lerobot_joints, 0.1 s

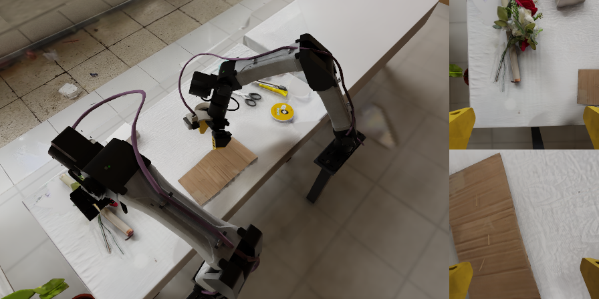R joints 35 121 94 -50 -27 -32, 331 8 73, -9 49 -87, 93 -28 -25, 94. L joints 13 77 97 -84 7 11, 270 351 305, 45 -2 -89, -1 -100 2, 94. Camera -111 393 915, 37 -39 -84, -72 -69 0
{"right_j1.pos": 34.9, "right_j2.pos": 121.2, "right_j3.pos": 94.2, "right_j4.pos": -49.5, "right_j5.pos": -26.6, "right_j6.pos": -31.9, "right_grip.pos": 100, "left_j1.pos": 12.6, "left_j2.pos": 76.8, "left_j3.pos": 96.9, "left_j4.pos": -84.0, "left_j5.pos": 6.9, "left_j6.pos": 11.4, "left_grip.pos": 100}

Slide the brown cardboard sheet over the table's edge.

{"right_j1.pos": 36.1, "right_j2.pos": 130.0, "right_j3.pos": 104.8, "right_j4.pos": -57.5, "right_j5.pos": -32.5, "right_j6.pos": -44.2, "right_grip.pos": 100, "left_j1.pos": 12.6, "left_j2.pos": 76.8, "left_j3.pos": 96.9, "left_j4.pos": -84.0, "left_j5.pos": 6.9, "left_j6.pos": 11.4, "left_grip.pos": 100}
